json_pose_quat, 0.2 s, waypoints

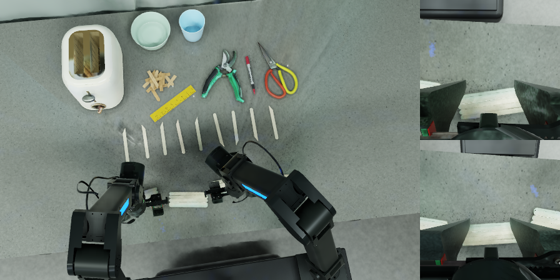R 223 -67 36, -15 1 -99, -2 100 1, 65. L 212 204 36, -15 -2 -99, -1 100 -2, 65. Camera 105 26 1317, 22 -4 -97, -15 -99 0
{"right": {"position": [0.223, -0.067, 0.036], "rotation": [0.076, 0.011, -0.997, -0.006], "gripper": 0.065}, "left": {"position": [0.212, 0.204, 0.036], "rotation": [0.076, 0.005, -0.997, 0.009], "gripper": 0.065}}

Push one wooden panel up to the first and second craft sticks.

{"right": {"position": [0.220, -0.069, 0.031], "rotation": [0.080, 0.007, -0.997, -0.001]}, "left": {"position": [0.210, 0.206, 0.031], "rotation": [0.079, 0.005, -0.997, 0.004], "gripper": 0.066}}
